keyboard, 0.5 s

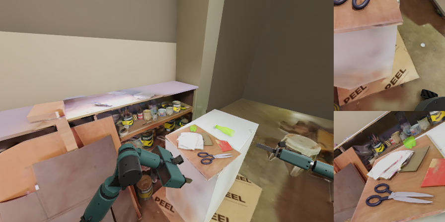R 449 397 414, -66 9 75, 67 53 53, 86. L 68 451 324, 67 69 27, 37 0 -93, 86. Base. Camera 555, 0 45 89, 100 1 0

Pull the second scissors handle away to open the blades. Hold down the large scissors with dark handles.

B 25 1 1.0
